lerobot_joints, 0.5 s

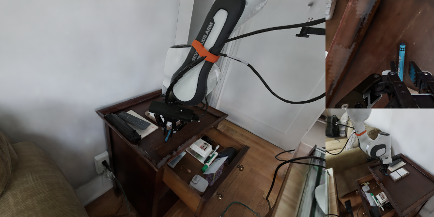R joints 3 36 2 -130 -7 167 72, 512 55 24, 0 0 -100, 88 48 0, 26. Camera 190 447 450, 59 -62 -52, -69 -72 9
{"j1.pos": 2.9, "j2.pos": 36.3, "j3.pos": 2.3, "j4.pos": -129.7, "j5.pos": -6.7, "j6.pos": 166.5, "j7.pos": 72.2, "grip.pos": 29}

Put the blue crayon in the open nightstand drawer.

{"j1.pos": 2.6, "j2.pos": 37.8, "j3.pos": 2.4, "j4.pos": -128.9, "j5.pos": -6.9, "j6.pos": 167.3, "j7.pos": 71.7, "grip.pos": 29}
